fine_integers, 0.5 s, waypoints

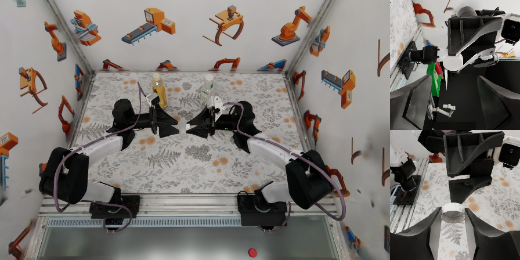R 232 -6 257, 0 100 4, 100 0 -4, 31. L 239 48 251, 11 -99 0, 1 0 100, 65. Camera -168 -19 944, 49 -1 -87, -1 -100 1
23155,-612,25703,-11974,-11534,-12015,3124,23906,4829,25067,15713,980,777,6462

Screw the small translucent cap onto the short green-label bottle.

23029,-712,26214,-11805,-11649,-12194,2716,23956,3156,24544,15814,689,283,6528
